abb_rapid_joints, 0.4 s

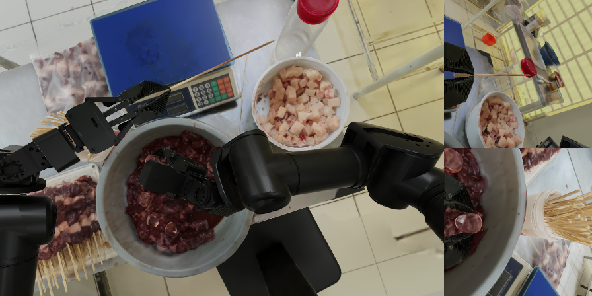R joints -36 -15 62 -107 -67 51 -46, 419 156 115, 56 48 -67, 65 -76 0, 29. L joints -47 49 -50 -94 28 -5 -53, 504 36 287, 13 -93 -35, -91 3 -42, 3. Camera 327 -6 735, 7 -2 -100, -45 -89 -2
T_ROB_R: MoveAbsJ [-36.5,-15.1,62.1,-107.3,-67.2,50.6,-46.2], vmax, fine, tool0;
T_ROB_R: g_MoveTo 28.9;
T_ROB_L: MoveAbsJ [-47.1,48.9,-49.7,-93.5,28.0,-5.1,-52.6], vmax, fine, tool0;
T_ROB_L: g_MoveTo 2.6;

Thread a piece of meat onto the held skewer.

T_ROB_R: MoveAbsJ [-38.8,-29.5,57.1,-122.2,-69.8,52.7,-39.7], vmax, fine, tool0;
T_ROB_R: g_MoveTo 25.2;
T_ROB_L: g_MoveTo 0.0;
